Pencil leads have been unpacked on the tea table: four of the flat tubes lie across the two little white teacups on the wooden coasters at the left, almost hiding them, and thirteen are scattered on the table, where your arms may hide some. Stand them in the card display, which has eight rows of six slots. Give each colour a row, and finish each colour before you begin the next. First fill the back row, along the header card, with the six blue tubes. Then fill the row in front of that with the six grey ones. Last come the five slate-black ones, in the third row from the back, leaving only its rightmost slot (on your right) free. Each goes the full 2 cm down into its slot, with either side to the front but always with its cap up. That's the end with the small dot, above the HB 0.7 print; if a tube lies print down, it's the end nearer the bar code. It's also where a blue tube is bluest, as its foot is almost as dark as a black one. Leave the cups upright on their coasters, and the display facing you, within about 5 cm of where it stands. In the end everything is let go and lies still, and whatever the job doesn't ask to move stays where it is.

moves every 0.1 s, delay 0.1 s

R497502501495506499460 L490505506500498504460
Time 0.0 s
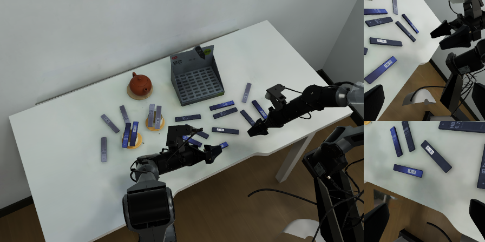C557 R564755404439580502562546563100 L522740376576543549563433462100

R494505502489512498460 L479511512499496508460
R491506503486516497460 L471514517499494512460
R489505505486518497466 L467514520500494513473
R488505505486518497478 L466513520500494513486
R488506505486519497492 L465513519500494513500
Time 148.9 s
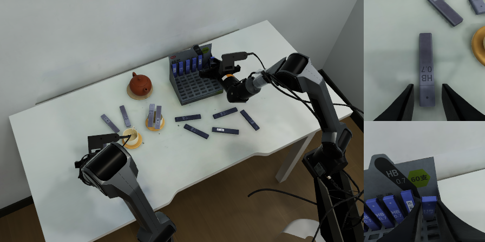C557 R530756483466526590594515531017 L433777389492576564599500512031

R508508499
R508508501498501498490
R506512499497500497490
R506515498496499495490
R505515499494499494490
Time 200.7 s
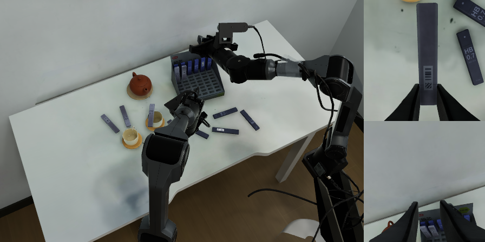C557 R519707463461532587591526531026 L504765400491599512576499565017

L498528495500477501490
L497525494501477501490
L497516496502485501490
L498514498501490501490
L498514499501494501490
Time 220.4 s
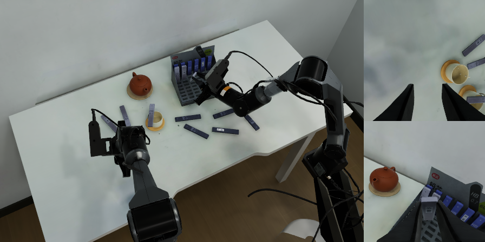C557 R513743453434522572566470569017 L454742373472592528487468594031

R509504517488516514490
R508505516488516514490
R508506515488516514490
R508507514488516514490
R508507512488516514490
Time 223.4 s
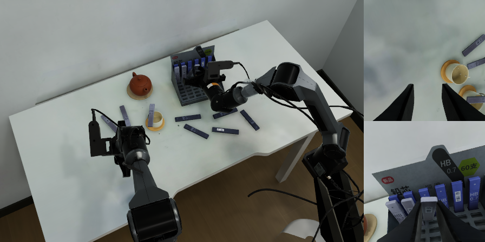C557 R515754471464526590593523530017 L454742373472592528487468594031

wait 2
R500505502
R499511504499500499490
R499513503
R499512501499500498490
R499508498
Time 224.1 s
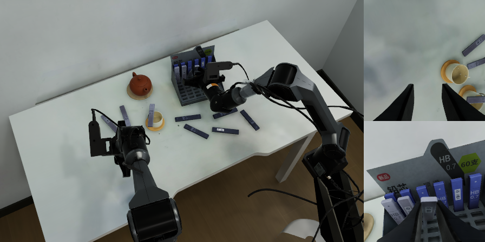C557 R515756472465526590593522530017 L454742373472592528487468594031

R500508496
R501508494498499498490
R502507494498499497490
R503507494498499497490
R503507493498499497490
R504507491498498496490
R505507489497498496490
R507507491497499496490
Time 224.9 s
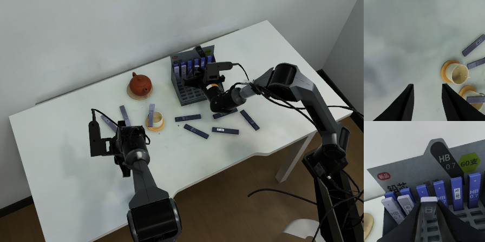C557 R515756472465526590593522530017 L454742373472592528487468594031

R507506494497499497490
R507505497498500497490
R508505499498501498490
R508508499497500496490
R508511497496500494490
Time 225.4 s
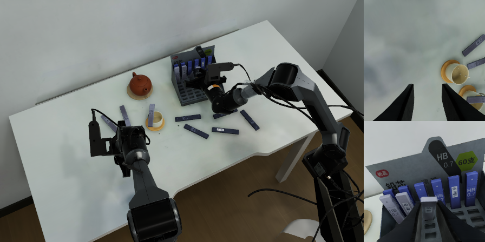C557 R516757471465527590593521530017 L454742373472592528487468594031

R507511498495500493490
R504510498493499493490
R502508498493499493490
R501508499492499493490
R501509499492499493490
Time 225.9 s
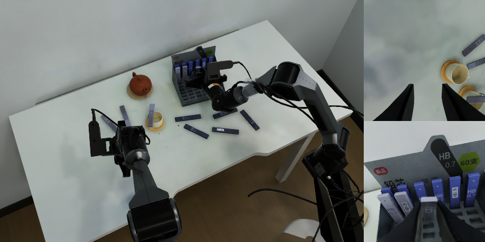C557 R516757471466531589594516531017 L454742373472592528487468594031

R500509499492498493490
R500506500493499495490
R500503501494499497490
R501503500495499498490
R502504499496500499490
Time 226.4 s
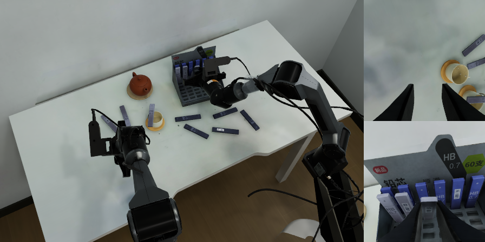C557 R515757472467537587594512531017 L454742373472592528487468594031

R502504498496500499490
R502503498497500499490
R502504498497500499490
R502504498
R502503498
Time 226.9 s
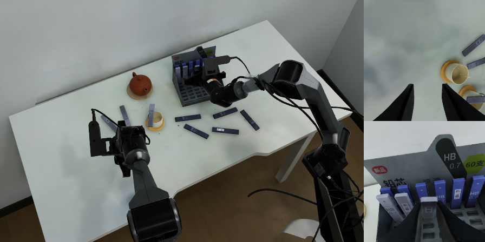C557 R515757472467539586594512531017 L454742373472592528487468594031

R501503498
R501503498
R500503498
R500503498
R500502499
R500502499
R500502499
R500502499
R500502499
R500502499
R501502499
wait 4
R496504502497499496490 L503502509498508501500
R491506505494498492490 L507503517496516502500
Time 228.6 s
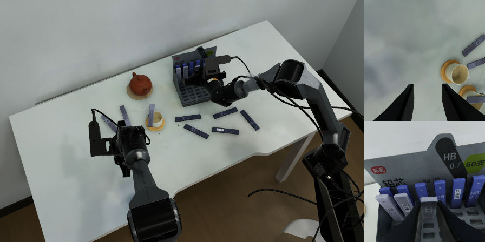C557 R516757472467540585594512531017 L454742373472592528488468594031

R486507508492497489490 L510505523494522503500
R482508509491495488490 L512507526494525503500
R482508508493494491490 L513508526494525503500
R481506506495494493490 L513508527495525503500
R485503505498496497490 L513508528495525503500
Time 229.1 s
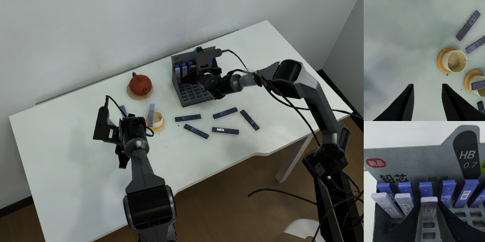C557 R512760475470554579594503534017 L457744381477593528517476596031

R489502504 L513508528496525503500
R492501502 L513508528496526502500
R493502502 L513508527496526502500
R494502501500500501514 L513508527496526503500
R494501501500501501509 L514509527496525503500
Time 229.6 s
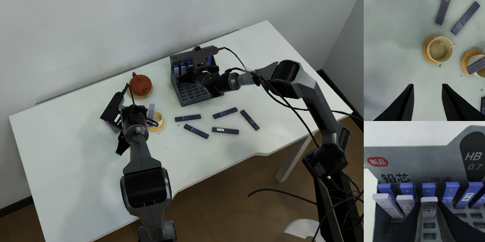C557 R510760475470555578593500536018 L461747391484595528549483586031

R494501501500502501505 L514510526496525503500
R495494503502503501500 L514511524495525503500
R498485497503502502500 L514511523495525503500
R502482491504502501500 L514511522495525503500
R508476486503502502500 L515512521495525502500
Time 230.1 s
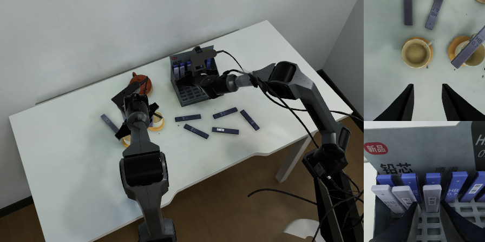C557 R509764473470558576594502535026 L465750402489596527576490565031

R511468484504502503500 L515512521495525502500
R513456494505502505500 L514512519495523502500
R513447504506502507500 L513511517495522502500
R511448509506502507500 L511510513496518502500
R507446506506502508500 L510510512496517502500
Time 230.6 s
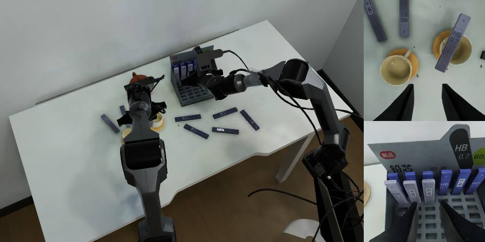C557 R513755468468556577594505535026 L469753410495597524593496538031

R504446502506501508500 L511510512497517501500
R502450499506501508500 L510509511497517501500
R501449496506500508500 L510510510497517501500
R501448493506500508500 L510510510496518501500
R500450492506500508500 L509510509496517501500
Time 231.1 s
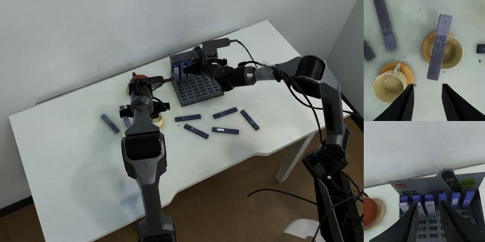C557 R514738468463549579593513535026 L471756415498598522599499516031

R501448491506500508500 L508512506497514501500
R503449492506500508500 L507514503497511501500
R504452492506501508500 L506514502498509500500
R504463495505501506500 L505510502498506500500
R505468497505501505500 L504509502499504500500
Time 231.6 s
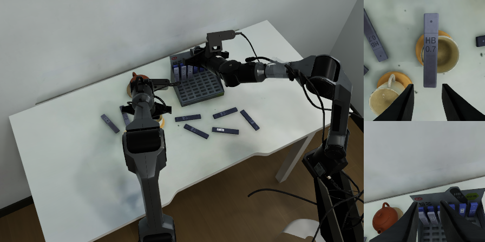C557 R512722464457541580590521538026 L473760417500598518600500499031

R505470497505501505500 L503508502
R505470497505501505500 L503509502
R504470498505501504500 L503509502
R504473499504502504500 L503508502
R505475499504502503500 L503508502
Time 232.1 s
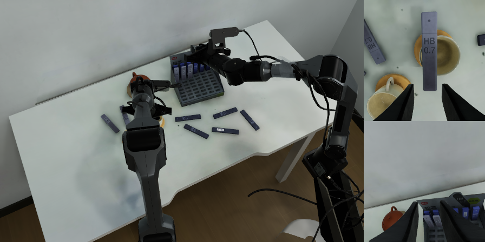C557 R513716462454538580589524540026 L473762417500598518600501497031

R505475500504502503500 L503508501
R504475500504501504500 L503508500
R504475500504501504500 L504509500
R504477500504502504500 L504508500
R503480500504502503500 L504508499
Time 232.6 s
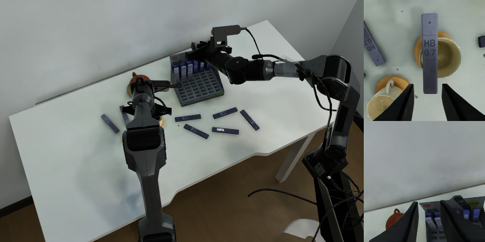C557 R513712461453536581588525540026 L473763417500598518600501497031

R503483501503502502500 L503507499
R504484502503502502500 L503506499
R504483503503502502500 L503506500
R504483502503502502500 L503506499
R503485502503501502500 L503505499
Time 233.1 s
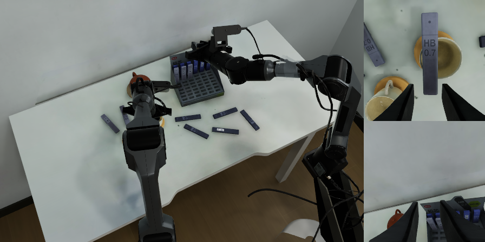C557 R513711461453535581588526540026 L473764417500598518600501497031

R501490502 L503503500
R500495501 L502501500
R500498501
hold
hold
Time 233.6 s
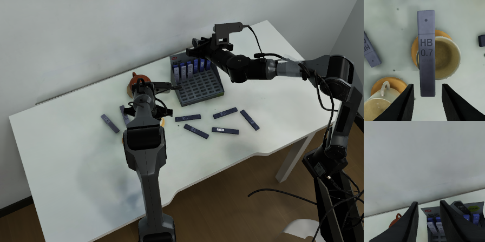C557 R514708461453533582588526540026 L473765417500598518600500496031

hold
hold
hold
L500503500
L500506500
L500508500
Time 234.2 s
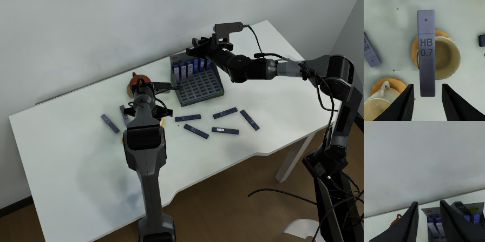C557 R514708461453532582588526540026 L473765417500598518600500496031

L501509500
L501509500
L500509501
L500506501
L500503500
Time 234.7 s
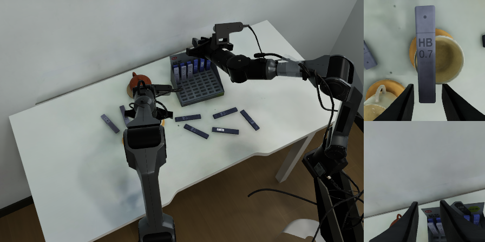C557 R514708461453532582588526540026 L474768417500598518600500496031

hold
hold
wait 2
L499500500500500500479
L500500500500500500479
L500501500500500500489
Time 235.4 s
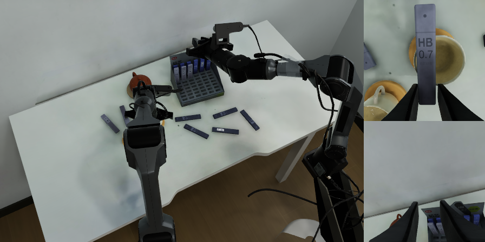C557 R514708461453532582588526540026 L474769417500598518600500496019

L499500500500500500493
L500500500500500500493
L500500500500500500493
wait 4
L500491500
L500482500
L511478493500504500490
L522474487502507501490
L533482480501510501490
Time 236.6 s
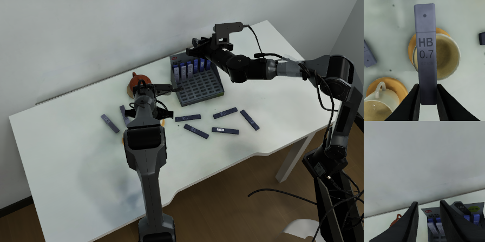C557 R514708461453532582588526540026 L475766416501598518600500495017

L537493476500510501490
L536500475500510501490
L535503476500509501490
L533505477501509501490
L533506478501508501490
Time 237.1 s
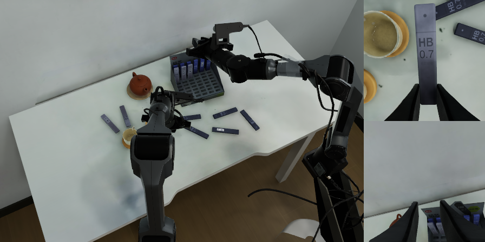C557 R514708461453532582588526540026 L491764406503599516598500480017

L532507477501508501490
L532508477501508501490
L531508477501508500490
L520504486502505500490
L520504485502505500490
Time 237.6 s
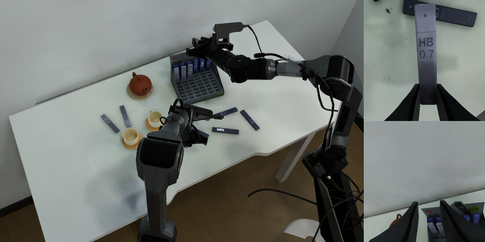C557 R514708461453532582588526540026 L505769395505599514595500468017

L524505482502506500490
L529508477501508500490
L528509477501508500490
L525507481502507500490
L521506484502506500490
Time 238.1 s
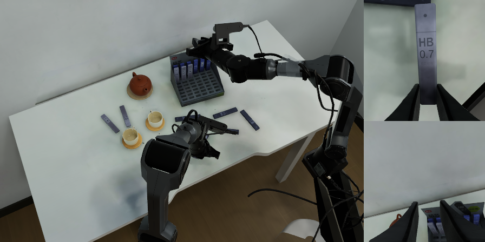C557 R514708461453532582588526540026 L515773386507599514591499458017

L513502491502504500490
L508505495502503500490
L504508498502503500490
L504510499502503501490
L503510498501503501490
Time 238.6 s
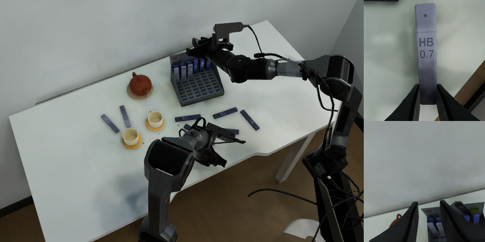C557 R514708461453532582588526540026 L520776382509599515589499454017

L502507499
L500507500
L499508501
L499509500
L499510500
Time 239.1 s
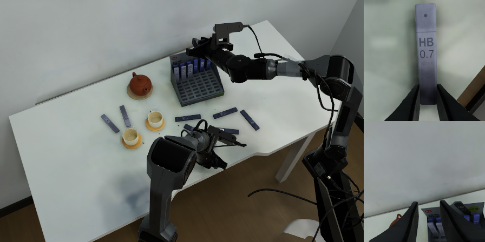C557 R514708461453532582588526540026 L521779382509598515588500452017

L499507500
L499504501
L499502500
L499501500500501501515
L499501500500501501515
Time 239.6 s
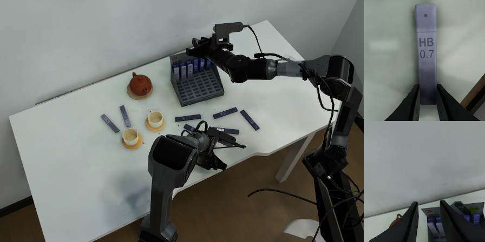C557 R514708461453532582588526540026 L521781382509598515588500452019

L499501500500501501511
hold
hold
hold
hold
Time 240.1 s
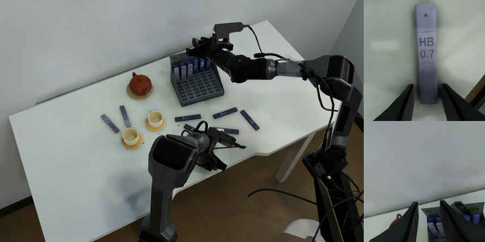C557 R514708461453532582588526540026 L521781382508598515588500452031

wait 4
L500491500
L500481500
L488478509501493500500
L478478520502486499500
L478484519502486499500
L474487523503487499500
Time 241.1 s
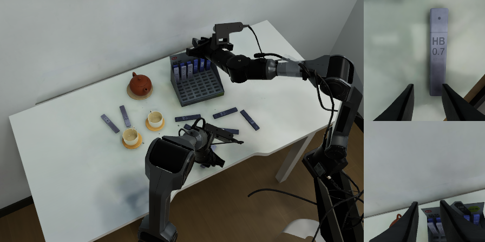C557 R514708461453532582588526540026 L517777384506599516590501457031

L471488524503487499500
L467488528504487499500
R502513494495499502507 L464486529504486500500
R504526489490498504507 L463486528504487500500
R505535485486498505500 L463486526503487500500
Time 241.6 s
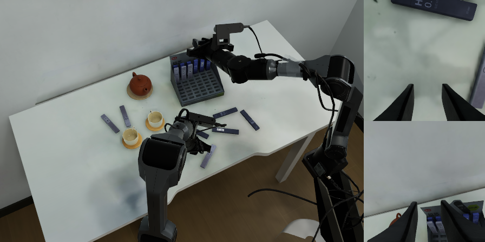C557 R515710460453534581588528539030 L505774394504598521597502474031

R504538484485497506500 L464485525503487500500
R505536485485498506500 L464483524503488500500
R506535485485498506500 L464482523503488500500
R506534485485498506500 L463482523503488500500
R506534484484499506500 L463482523503489500500
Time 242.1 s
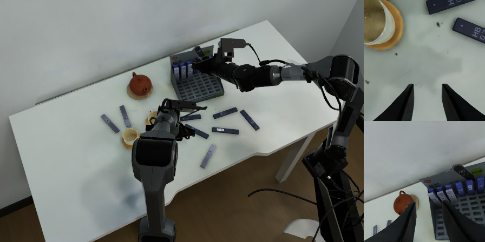C557 R517725453447547571584542535031 L491768404500597526599503490031

R506533484484499506500 L463483523503489500500
R506531484484499505500 L463484524503489500500
R506530484484499504500 L462486524502490499500
R506529484484499504500 L462487524502490499500
R506529483484499504500 L462490524502490499500
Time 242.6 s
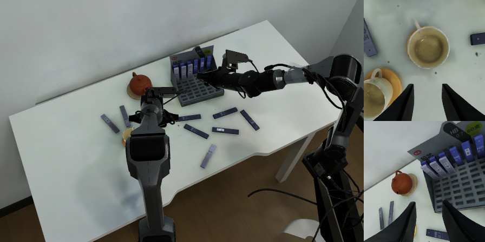C557 R520738446442558558580554526031 L476763414495596529600504505031

R505528482483499503500 L463493525503490499500
R505527482484499503500 L464495525503490499500
R505525482483499502500 L465500525503490498500
R506526482483500501500 L466504526503490498500
R505525482483500500500 L468506525503490498500
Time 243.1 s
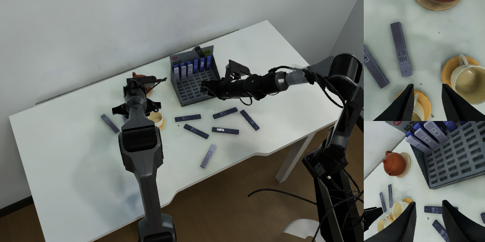C557 R522749438439567543577562514031 L460763424491595531598504518031

R506528479481500499500 L469511525503489498500
R507531476478501498500 L470514524504488497500
R506526482483501498500 L479510517503490497500
R505525480481502497500 L486511512503492498500
R505526477479501496500 L490513512504493498500
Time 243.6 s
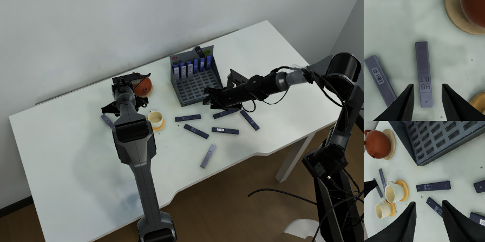C557 R524756430438574525577564499031 L449771432488594531595502530031

R507527473476502494500 L493513510504495498500
R506527470475501492500 L494513508503497499500
R504522471475502492500 L496505506503498499500
R503518472476502492500 L497498506503498499500
R503515473476503491500 L497494505503498499500
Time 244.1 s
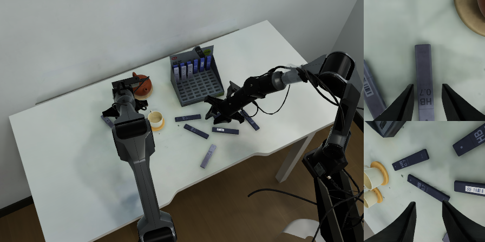C557 R527765418445584501582554479031 L449778433488595530595501533031

R502514473476503490500 L497493505503498499500
R502512472476503489500 L496493505503498499500
R502511472477503489500 L496493505503498499500
R502510473477503488500 L497494504503498500500
R501508474477503487500 L498495503
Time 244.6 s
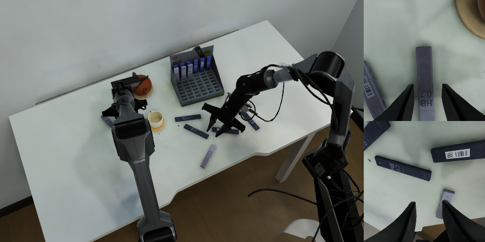C557 R528769406456586475587533463031 L448778434488594531594500534031

R501507477477503487500 L499496502
R501506479478503486500 L500497500
R501505486484502490500 L500497500
R501508492488502492500 L500498500
R500511496490502494500
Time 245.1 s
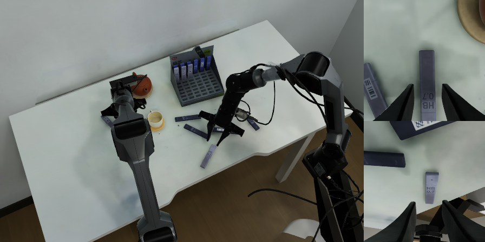C557 R529770398469583454589508455031 L447777434488594533594500535031

R499511497492502495500
R499511498494502496500
R498510499496502498500
R498511499497502499500
R497511500498502500500
